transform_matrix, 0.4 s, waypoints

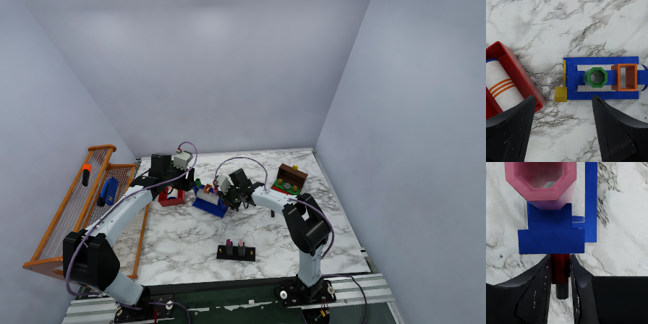R 367 -20 74, 34 61 -72, 88 -48 1, 20. L 431 155 185, 68 -36 -64, -48 -88 -1, 63. Camera -111 -68 879, 67 -4 -74, -8 -100 -2
right matrix: 0.337 0.879 0.337 0.367 0.636 -0.476 0.607 -0.020 0.695 0.010 -0.719 0.074; gripper: 0.020
left matrix: 0.562 -0.477 0.676 0.431 -0.312 -0.879 -0.360 0.155 0.766 -0.009 -0.643 0.185; gripper: 0.063

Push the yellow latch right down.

right gripper: 0.000
left matrix: 0.585 -0.475 0.658 0.428 -0.318 -0.880 -0.352 0.159 0.746 -0.003 -0.666 0.175; gripper: 0.064
